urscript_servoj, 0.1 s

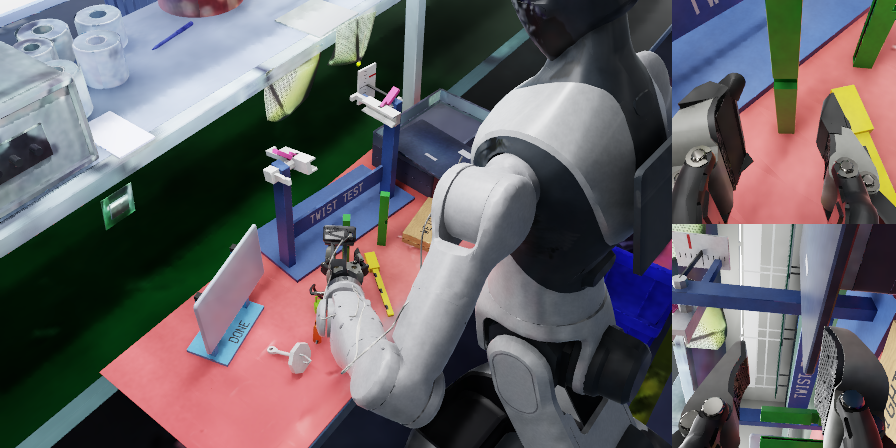R joints -118 -42 47 -116 -3 -27 -65, 257 -227 149, 100 -5 1, 1 -10 -99, 39. L joints 96 -38 -57 -101 63 -12 17, 348 157 97, 65 -71 -26, -74 -67 -1, 39. Camera -311 890 1140, 49 -52 -69, -73 -69 0
servoj([-2.0636, -0.7320, 0.8162, -2.0165, -0.0606, -0.4765, -1.1401]) # right
rq_move(172) # right
servoj([1.6769, -0.6708, -1.0021, -1.7698, 1.0915, -0.2161, 0.2923]) # left
rq_move(172) # left

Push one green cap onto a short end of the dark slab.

servoj([-2.0648, -0.7334, 0.8206, -2.0140, -0.0456, -0.4994, -1.1468]) # right
rq_move(174) # right
rq_move(171) # left
